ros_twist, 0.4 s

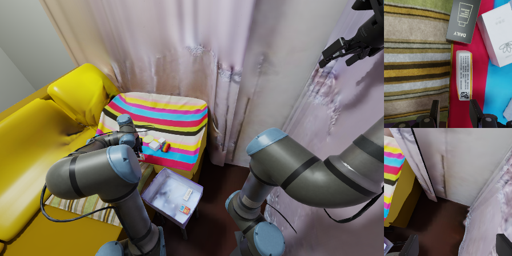R 365 -525 729, 48 -1 -87, -2 -100 0, 88. L 572 295 93, 0 0 -100, 96 -28 0, 39. Camera -111 -17 977, 70 -5 -71, -10 -99 -3

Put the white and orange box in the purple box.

right_twist: {linear: {x: 0.000, y: 0.000, z: 0.000}, angular: {x: 0.00, y: 0.00, z: 0.00}}
right_gripper: {position: 0.088}
left_twist: {linear: {x: 0.037, y: 0.031, z: -0.015}, angular: {x: 0.00, y: 0.00, z: 0.02}}
left_gripper: {position: 0.038}
